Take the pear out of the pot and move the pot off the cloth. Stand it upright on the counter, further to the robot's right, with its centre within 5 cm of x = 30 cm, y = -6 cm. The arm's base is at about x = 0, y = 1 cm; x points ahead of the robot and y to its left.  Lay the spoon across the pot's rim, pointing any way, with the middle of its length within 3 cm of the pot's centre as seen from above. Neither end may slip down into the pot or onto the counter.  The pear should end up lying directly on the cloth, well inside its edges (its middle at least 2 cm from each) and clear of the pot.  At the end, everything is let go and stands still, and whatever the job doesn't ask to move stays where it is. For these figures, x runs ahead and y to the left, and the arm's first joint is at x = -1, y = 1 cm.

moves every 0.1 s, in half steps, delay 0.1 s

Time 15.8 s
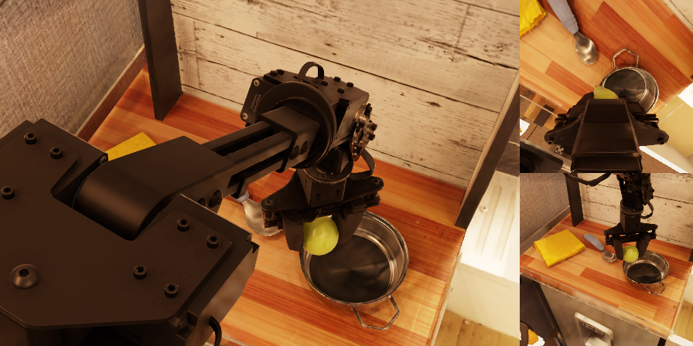C555 R507636328500600498403499476031

R390494554504478498490
R388496554504478500490
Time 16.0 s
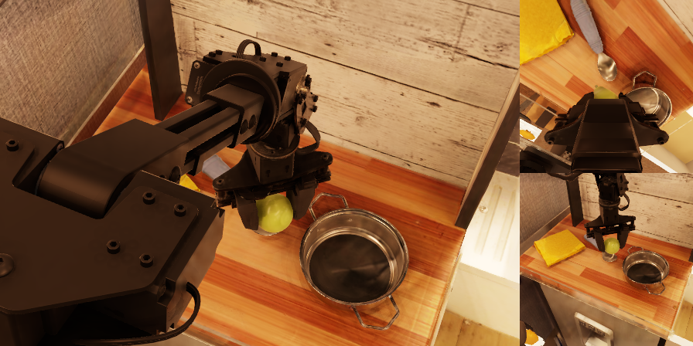C555 R500636332500600498404500472031

R388498552502480500490
R388500552502480500490
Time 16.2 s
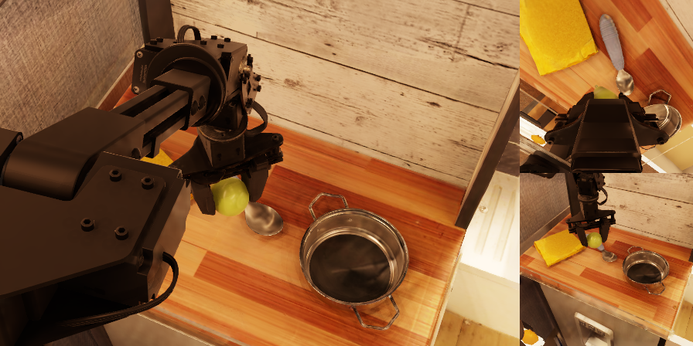C555 R490635336501600499406500465031

R394506549500482500490
R401508543500484500490
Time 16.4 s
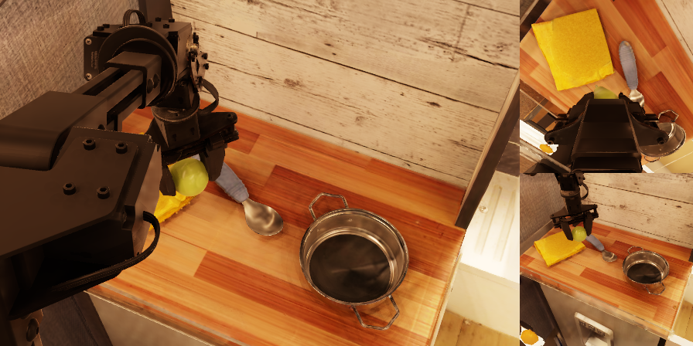C555 R478636342502600500409502459031

R422524531500488502490
R440538522500490502490
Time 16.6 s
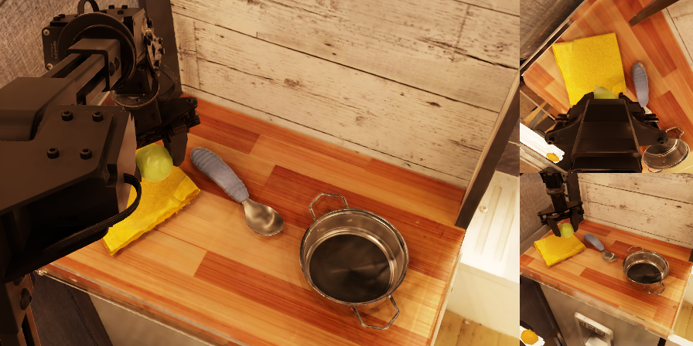C555 R472636346502600501411502455031

R465544512
R479542507
